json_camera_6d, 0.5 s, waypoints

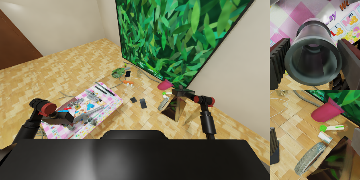R 401 -2 829, 2 -21 98, 100 1 -2, 70. L -504 263 649, -5 67 74, 100 -2 9, 43. Base. Camera 811, 1 -61 -79
{"right": {"position": [0.401, -0.002, 0.829], "rotation": [0.003, -0.977, -0.212, 1.000, 0.007, -0.015], "gripper": 0.070}, "left": {"position": [-0.504, 0.263, 0.649], "rotation": [-0.074, -0.744, 0.664, 0.996, -0.022, 0.087], "gripper": 0.043}, "base": [0.000, 0.000, 0.000]}

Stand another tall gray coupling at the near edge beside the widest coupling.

{"right": {"position": [0.400, -0.002, 0.829], "rotation": [0.004, -0.977, -0.213, 1.000, 0.008, -0.016], "gripper": 0.070}, "left": {"position": [-0.425, 0.249, 0.643], "rotation": [-0.144, -0.783, 0.605, 0.989, -0.108, 0.097], "gripper": 0.030}, "base": [0.000, 0.000, 0.000]}
